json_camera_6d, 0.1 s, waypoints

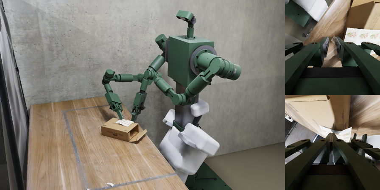R -143 150 1936, 39 71 -58, 65 24 72, 0. L -63 183 1983, -28 93 23, -41 10 -91, 19. Camera 897, 0 -94 -34
{"right": {"position": [-0.143, 0.150, 1.936], "rotation": [-0.652, 0.659, 0.375, 0.653, 0.236, 0.720], "gripper": 0.000}, "left": {"position": [-0.063, 0.183, 1.983], "rotation": [0.868, 0.351, -0.351, -0.408, 0.101, -0.907], "gripper": 0.019}}

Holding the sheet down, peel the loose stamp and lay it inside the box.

{"right": {"position": [-0.143, 0.151, 1.937], "rotation": [-0.653, 0.657, 0.378, 0.652, 0.233, 0.721], "gripper": 0.000}, "left": {"position": [-0.063, 0.184, 1.983], "rotation": [0.869, 0.349, -0.350, -0.406, 0.102, -0.908], "gripper": 0.018}}
